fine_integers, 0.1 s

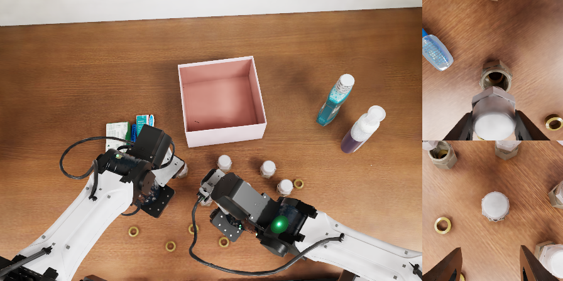R 190 5 89, 33 38 -86, 76 -66 0, 44. L 216 154 75, 6 -2 -100, -58 -81 -1, 31. Camera 18 17 894, 37 0 -93, -4 -100 -2
18991,488,8949,-25813,-11753,-6950,4355,21595,15374,7466,29851,-9597,943,3095

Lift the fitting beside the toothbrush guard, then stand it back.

19389,245,8723,-26053,-11536,-6955,4418,21638,15045,6763,29877,-9532,843,1856
